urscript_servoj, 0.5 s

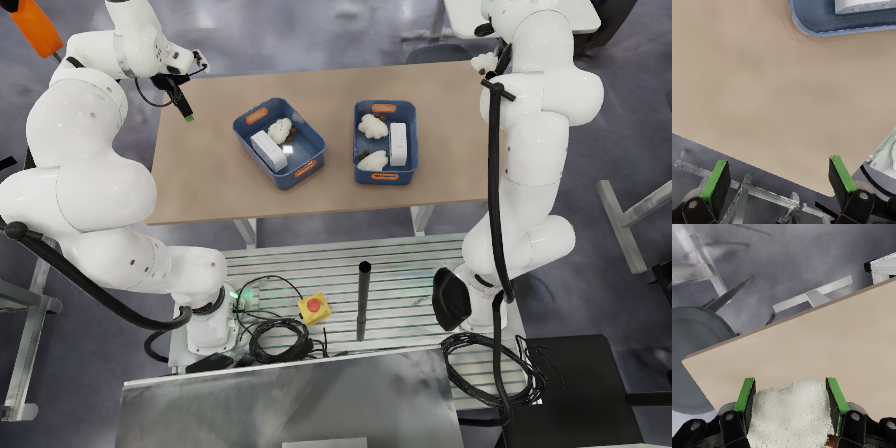R joints 8 30 -28 -85 16 111 90, 669 -566 114, 0 1 -100, -94 35 0, 60. L joints -7 -13 8 -123 3 110 62, 487 431 201, 0 0 -100, -86 -52 0, 83. Camera -317 29 1047, 43 -1 -90, -7 -100 -2
servoj([0.1394, 0.5239, -0.4868, -1.4918, 0.2746, 1.9392, 1.5642]) # right
rq_move(72) # right
servoj([-0.1158, -0.2210, 0.1472, -2.1469, 0.0442, 1.9236, 1.0743]) # left
rq_move(2) # left

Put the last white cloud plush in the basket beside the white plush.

servoj([0.1291, 0.5070, -0.4976, -1.3640, 0.2526, 1.7938, 1.5843]) # right
rq_move(195) # right
rq_move(0) # left
